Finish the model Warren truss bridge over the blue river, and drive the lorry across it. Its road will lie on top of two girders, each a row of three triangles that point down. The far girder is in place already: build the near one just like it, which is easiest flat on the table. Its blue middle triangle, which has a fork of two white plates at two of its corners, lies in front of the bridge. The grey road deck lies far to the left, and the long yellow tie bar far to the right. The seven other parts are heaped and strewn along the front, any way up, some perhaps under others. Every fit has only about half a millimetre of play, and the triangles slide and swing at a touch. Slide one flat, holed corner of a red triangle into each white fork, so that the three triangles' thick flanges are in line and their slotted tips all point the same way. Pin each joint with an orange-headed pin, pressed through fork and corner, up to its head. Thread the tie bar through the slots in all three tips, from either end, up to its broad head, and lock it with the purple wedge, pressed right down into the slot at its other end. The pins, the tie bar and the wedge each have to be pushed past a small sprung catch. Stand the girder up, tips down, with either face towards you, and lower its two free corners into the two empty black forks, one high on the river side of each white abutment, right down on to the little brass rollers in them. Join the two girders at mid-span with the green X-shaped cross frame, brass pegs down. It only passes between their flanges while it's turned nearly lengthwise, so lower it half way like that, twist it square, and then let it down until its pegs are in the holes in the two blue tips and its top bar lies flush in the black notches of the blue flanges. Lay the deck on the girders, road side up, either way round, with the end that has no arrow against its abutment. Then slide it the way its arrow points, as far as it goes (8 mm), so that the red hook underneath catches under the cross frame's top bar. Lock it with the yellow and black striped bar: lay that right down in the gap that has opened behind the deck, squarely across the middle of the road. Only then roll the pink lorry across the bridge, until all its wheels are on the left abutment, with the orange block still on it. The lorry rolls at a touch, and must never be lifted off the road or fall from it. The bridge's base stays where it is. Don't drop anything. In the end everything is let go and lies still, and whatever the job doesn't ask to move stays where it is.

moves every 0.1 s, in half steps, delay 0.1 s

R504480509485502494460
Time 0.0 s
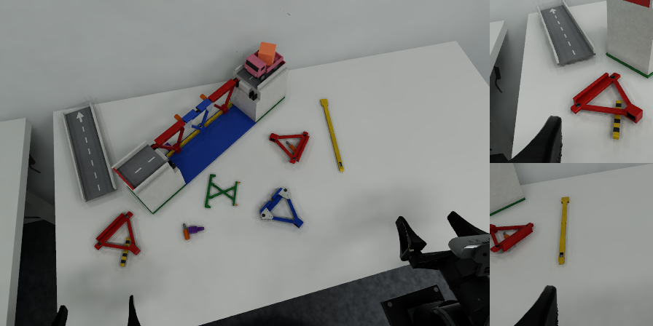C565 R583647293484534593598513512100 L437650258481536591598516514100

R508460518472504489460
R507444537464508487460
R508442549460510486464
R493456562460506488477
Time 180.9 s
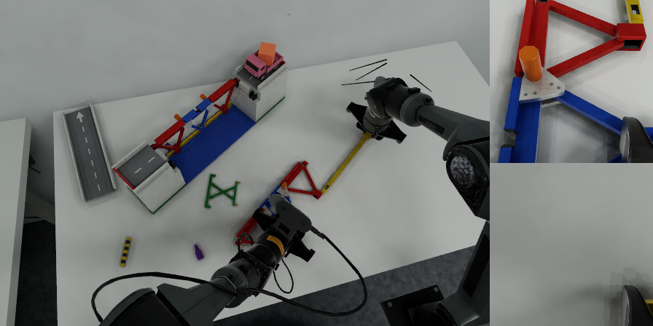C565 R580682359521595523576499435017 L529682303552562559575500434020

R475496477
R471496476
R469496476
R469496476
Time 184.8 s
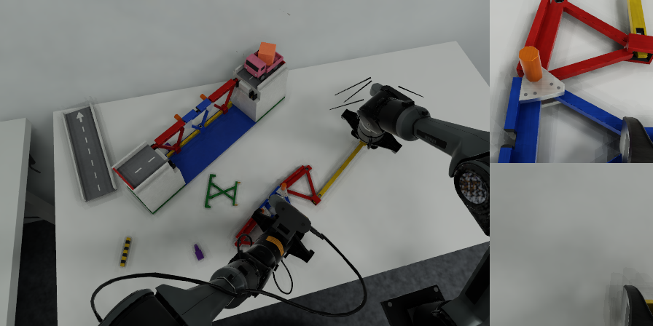C565 R576678353525592529575501434017 L529682303552562559575500434020

R511504515
R514506518497500503490
R516508520495502503490
R517508523
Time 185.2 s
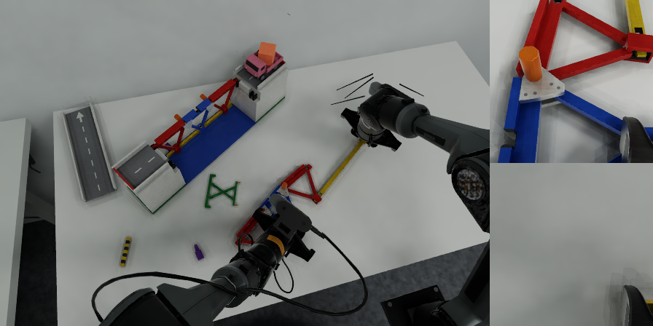C565 R576679354523593528576501435017 L530682303552562559575500434020

R521506524497502503490
R522502526
R522502526500502502490
R521500522
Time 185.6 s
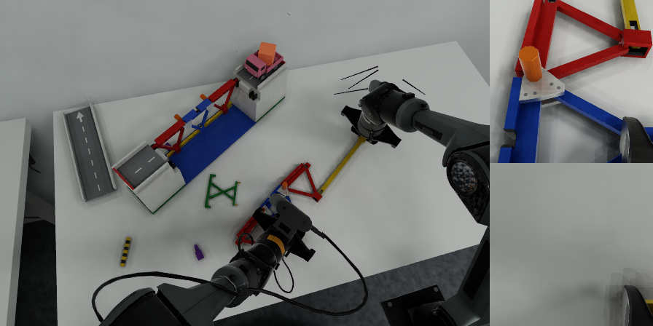C565 R577681357521594525577500436017 L530682304552562559575500434020

R522500520498504501490
R521500522
R522500520
R519498515
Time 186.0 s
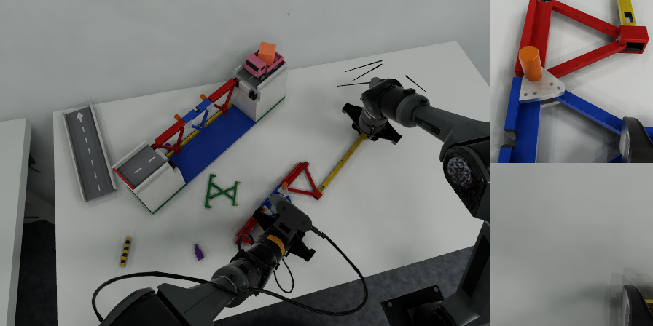C565 R578682359520595524577500436017 L530682304552562559575500434020

R518496511
R517494508
R517494508
R517494508
R517494508
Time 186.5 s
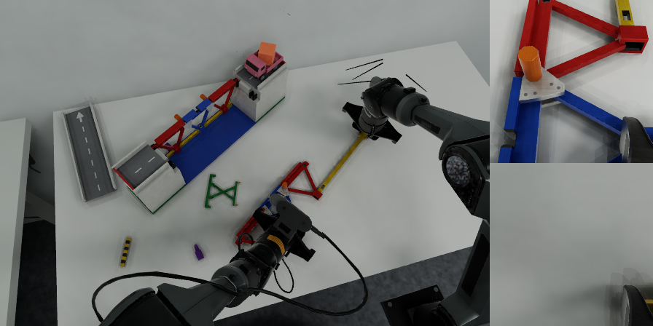C565 R578682360520595523576500436017 L530682304552562559575500434020

R513494507
R507496504
R503498503
hold
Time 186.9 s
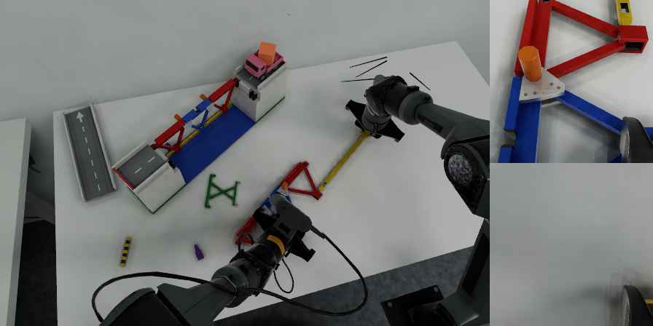C565 R580682361520595524575500434017 L530682303552562559575500434020

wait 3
R506498501
R512494503
R512494503500498500490
R508496502
R502496500
R498496501
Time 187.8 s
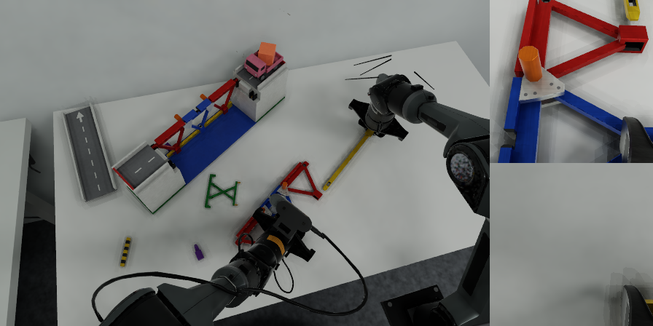C565 R582681361521595523576499435017 L530682303552562559575500434020

R498496501
R498496501
R498496501
R498496501
R498496501
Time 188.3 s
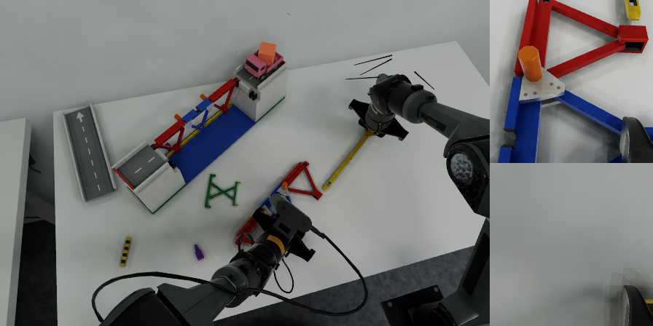C565 R582682361520595523576500435017 L530682303552562559575500434020

R498496501
hold
hold
hold
hold
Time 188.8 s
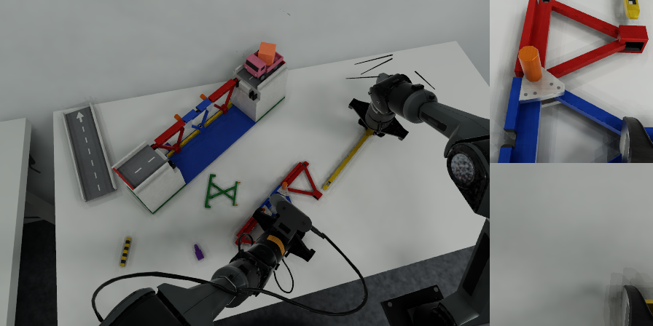C565 R582681361520595524576500435017 L530682303552562559575500434020

hold
R496502501
R493504502
R492504500
R491504496
R491504494
R490506491
R492506492
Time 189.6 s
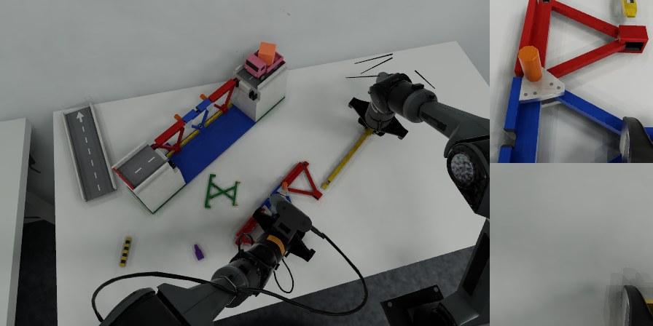C565 R581681362520595524576501435017 L530682303552562559575500434020

R494504492
R496506491
R496506491
R498506491
R496506493
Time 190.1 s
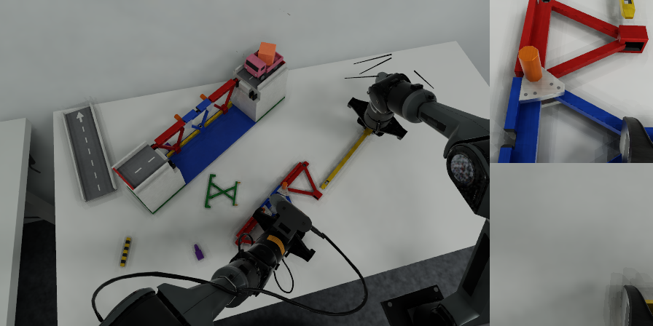C565 R581681361520595524576501435017 L530682303552562559575500434020

R497506495
R499504498
hold
hold
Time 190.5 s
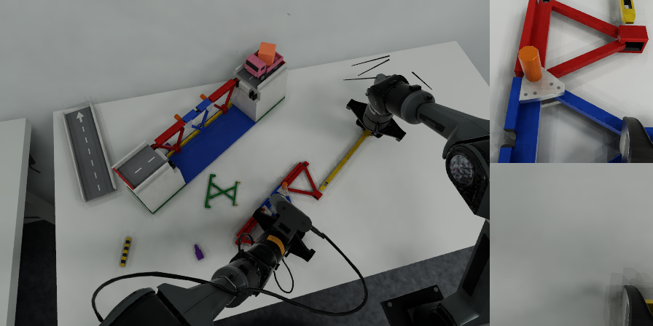C565 R580681361520595524576500435017 L530682303552562559575500434020

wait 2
R499502496
R496504493
R492502490
R490500489
R488496491
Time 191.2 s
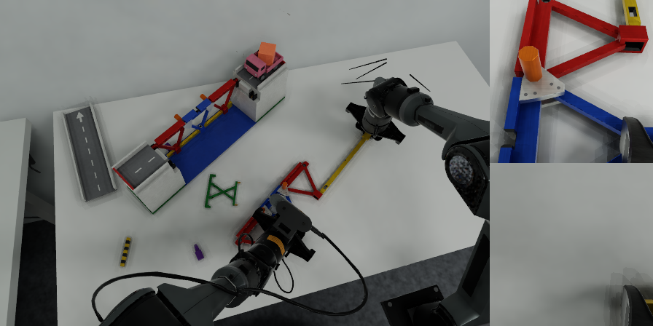C565 R580682359521595522576499435017 L530682303552562559575500434020

R487496493
R485498492
R485498492
R482498487
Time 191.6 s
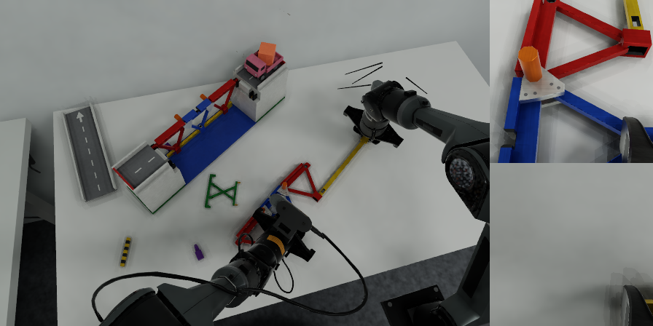C565 R578682356521595522576498435017 L530682303552562559575500434020

R477496484
R476496482
R474498481
R471500476
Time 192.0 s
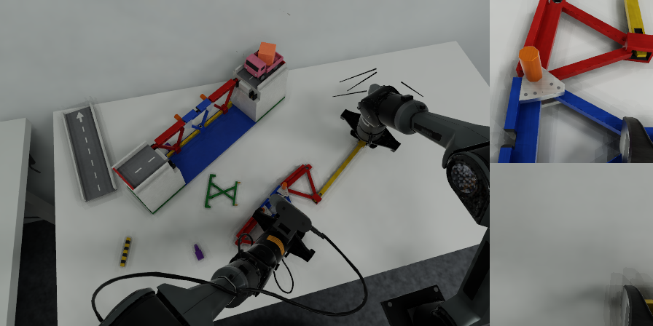C565 R576682354522595523575498434017 L529682303552562559575500434020

R464502471
R461506468
R457510465
R454514462495496505490 L503500503
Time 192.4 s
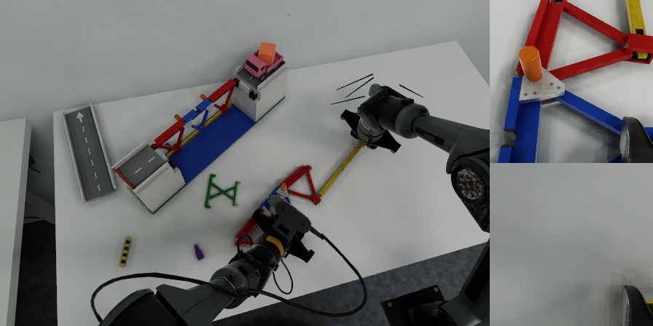C565 R576680353523594527575500434017 L529682303552562559575500434020

R455516464495496505490 L503498505
R452520461493496504490 L505498505
R448522458490496506490 L505498505
R447522456490496506490 L505498505
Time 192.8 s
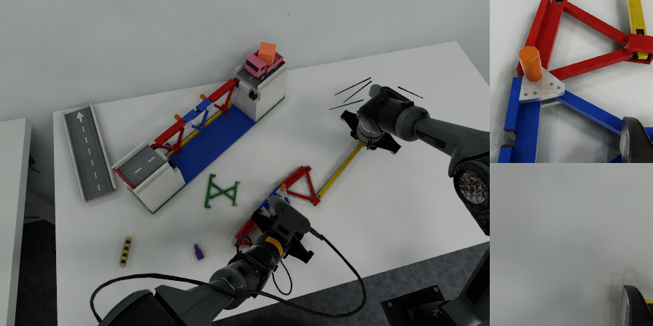C565 R575678352524593529575501434017 L529682303551562559575500434020

R444524453490496506490 L506498508
R445524456490496506490 L508498508
R447524458490496508490 L508498508
R447526458488496507490 L508498508
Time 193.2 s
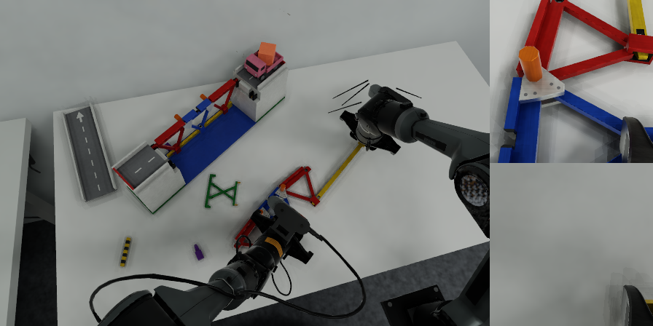C565 R575678352525592530575501434017 L528682302551562559575500434020

R447526458488496507490 L508498508
R447526458488496507490 L508498508
R447528458488496507490 L508498508
R447528458488496507490 L508498508
R447528458488496507490 L508498508
R447528458488496507490 L508498508
R447528458488496507490 L508498508
R447528458488496507490 L508498508
R447526458488496507490 L508498508
R447528458488496507490 L508498508
R500500500500500500490 L508498508
L508498508
R493504494 L508498510
R493506494 L508498510
R493506494 L508498508
R498506500 L508498508
R503506503 L508498508
R508506510 L508498508
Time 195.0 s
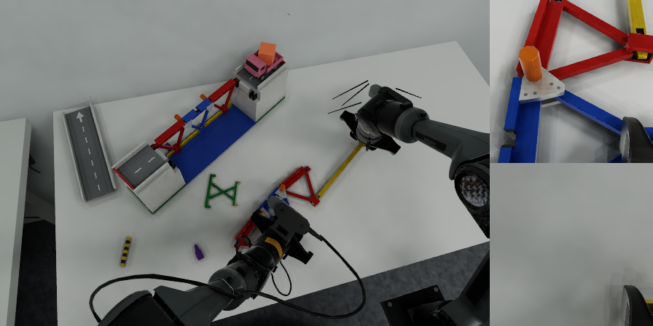C565 R575678352525592530575501434017 L528682302551562559575500434020

R509506515 L506498508
R508510516495498503490 L503500505
R508510518495500503490
R510510519495500503490
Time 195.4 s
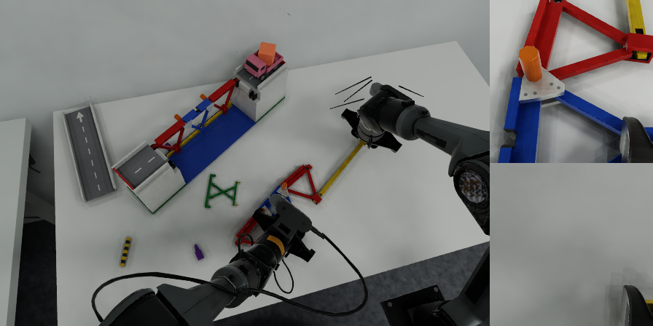C565 R576678354524593529576501435017 L530682303552562559575500434020

R514510520495502503490
R515510522495502503490
R517508523495502503490
R517508523
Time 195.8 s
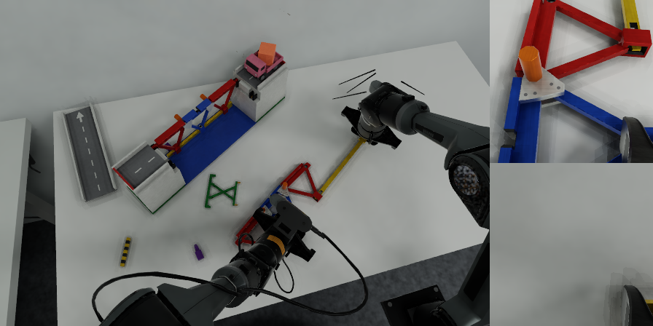C565 R577680356522594526576500435017 L530682303552562559575500434020

R516506520495502503490
R515504516
R515506516
R514506518497502503490
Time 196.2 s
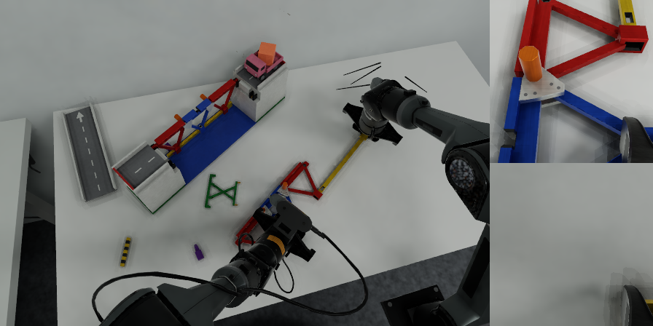C565 R578681358521595525576500435017 L530682303552562559575500434020

R515504516
R512502511
R511500507
R509500506
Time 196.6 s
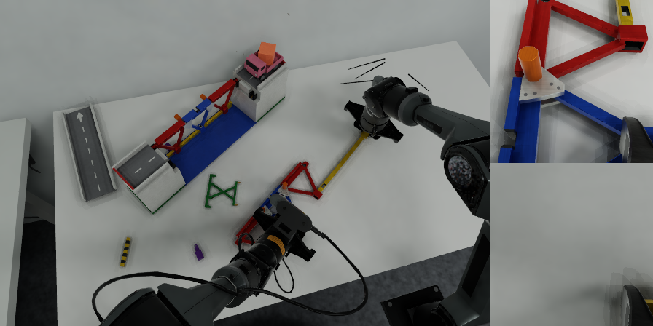C565 R579682360520595524576500435017 L530682303552562559575500434020

R509500506
R509500504
R507500504
R504500501
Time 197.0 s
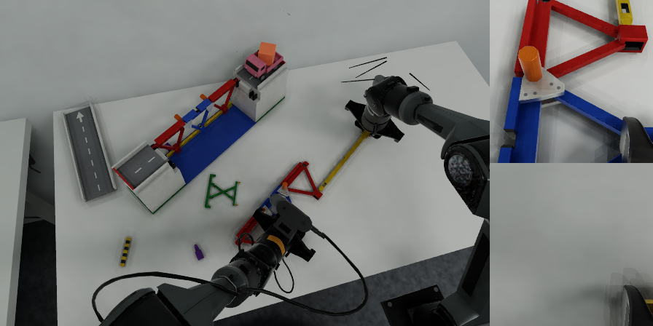C565 R580682361520595524575500434017 L530682303552562559575500434020

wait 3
R497500497
R496500493
R494500490
R493502488
R491500487
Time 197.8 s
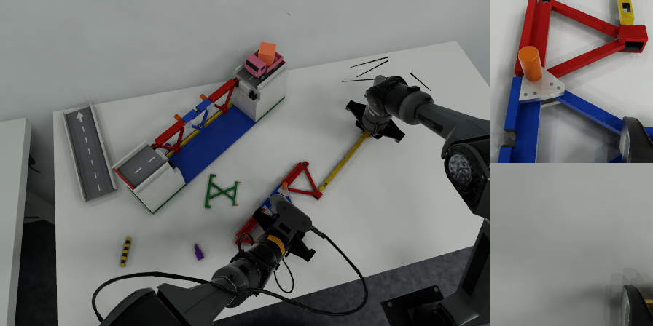C565 R580682360520595523575500434017 L530682303552562559575500434020

R489498487
R486494488
R486494488
R489494493
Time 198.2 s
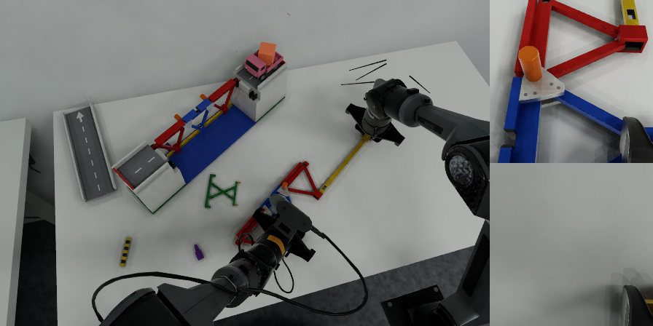C565 R580683358520596521575499434017 L530682303552562559575500434020

R493494496
R492494498
R494494499
R494494499
R494494499
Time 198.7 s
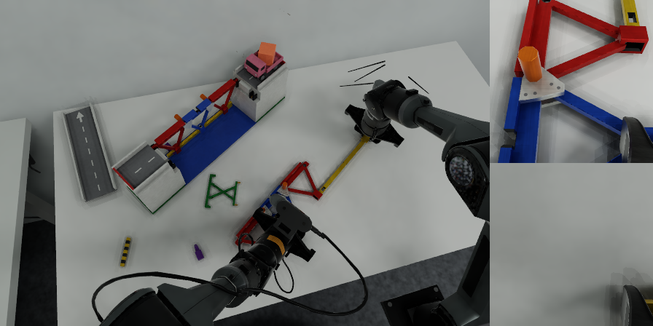C565 R579683357521596521575499433017 L530682303552562559575500434020

R494496501
R495498503
R497498503
hold
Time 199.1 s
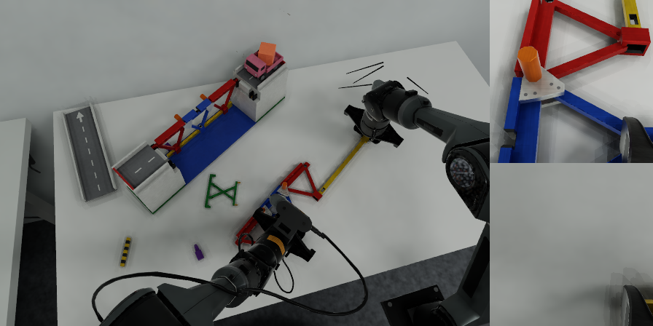C565 R579682357521595522575499434017 L530682303552562559575500434020

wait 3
R498500500500498500490
R497500497
R495500495
R495500495
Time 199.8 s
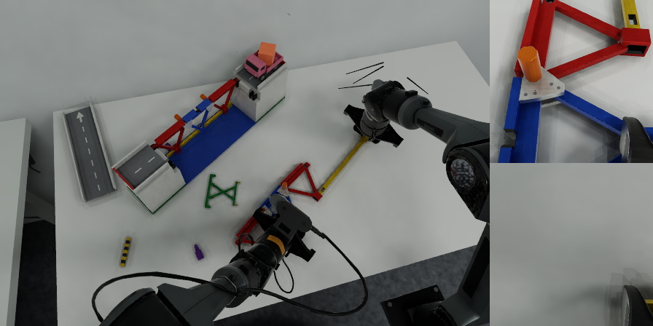C565 R578682357520595523575500434017 L530682303552562559575500434020

R495500495
R497500495
R497500495
R495500495
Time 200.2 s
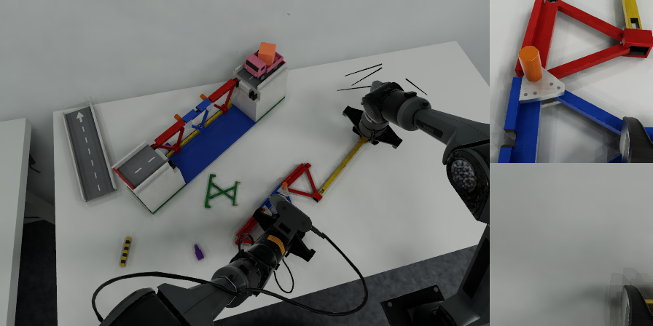C565 R578682356520595523576500435017 L530682303552562559575500434020

R495500495
R495500495
R497502495
R497500495
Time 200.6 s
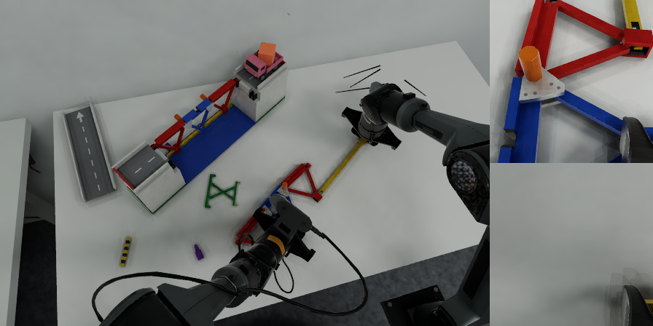C565 R577682355520595523576500435017 L530682303552562559575500434020

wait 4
R503502505
R504504507
R504506509
R503508511
R498506508
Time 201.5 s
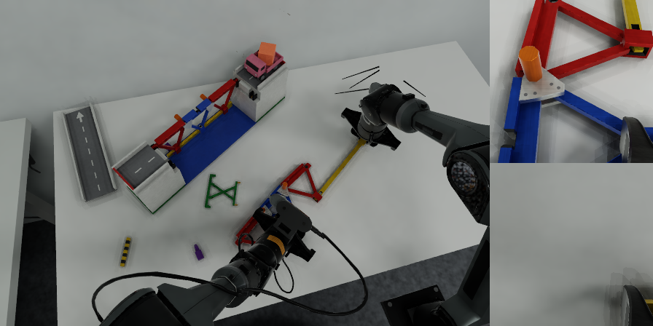C565 R577682355520595523576500435017 L530682303552562559575500434020

R495504505
R493504502
R494504501
R492504498
R491504496
R491504494
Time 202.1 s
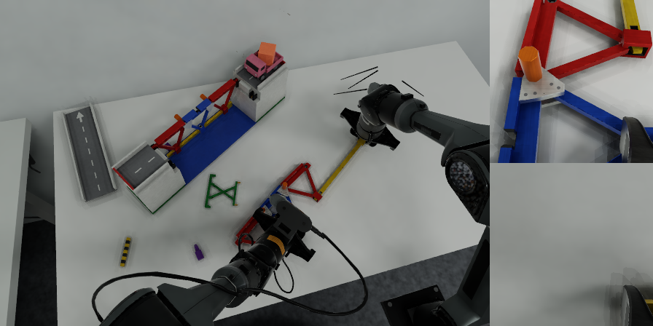C565 R576682355520595523576499435017 L530682303552562559575500434020

R490506491
R490506491
R492504492
R492504492
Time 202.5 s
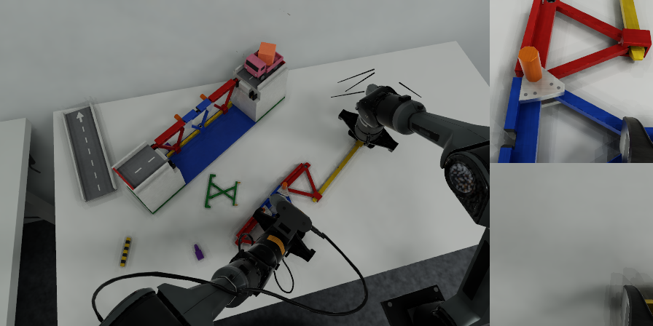C565 R575682354521595523576499435017 L530682303552562559575500434020

R492504492
R493504496
R497504497
R498504500
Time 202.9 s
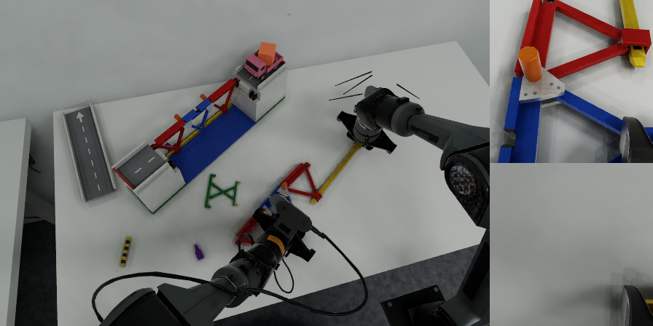C565 R574682353521595523576499435017 L530682303552562559575500434020

R498504500
R498504500
R498504500
R498504500
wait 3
R497502497
R495502495
R494502492500504500490
R492502492
R490500491
